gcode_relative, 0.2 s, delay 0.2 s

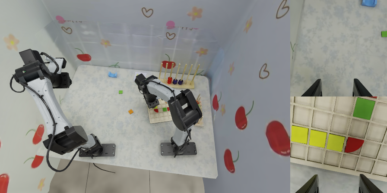R 261 -91 79, 9 -14 -99, -94 -34 -3, 44. L 260 331 325, 51 1 -86, 1 -100 -1, 34. Camera -168 -46 914, 50 0 -87, -1 -100 -1

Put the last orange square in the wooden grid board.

T1 G91 G1 X-2.6 Y27.0 Z-0.8 A0.0 B-0.5 C2.5 S43.8
T2 G91 G1 X0.0 Y0.0 Z0.0 A0.0 B0.0 C0.0 S32.9
